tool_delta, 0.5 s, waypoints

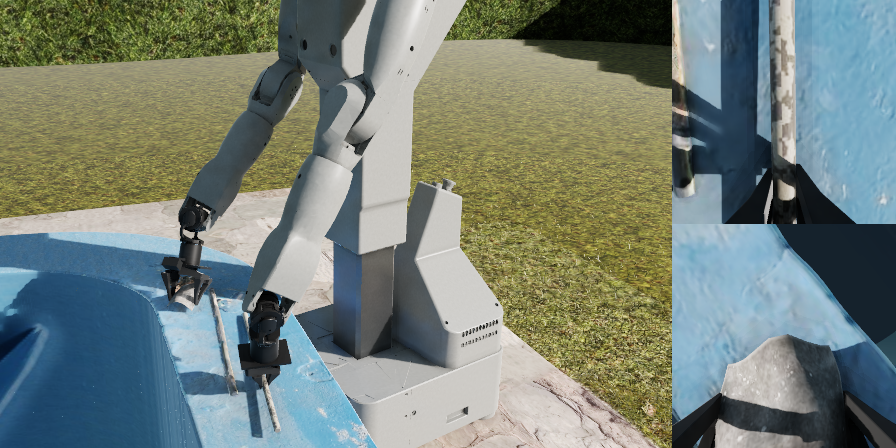R -396 859 1787, -13 90 -41, -95 0 31, 70. L -153 865 1397, -7 95 32, 97 -1 23, 13. Base. Camera 884, 0 34 94, 100 0 0

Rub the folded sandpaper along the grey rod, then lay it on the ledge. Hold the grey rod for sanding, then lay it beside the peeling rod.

R500500500500500500494 L498501500500500499487 B500500500
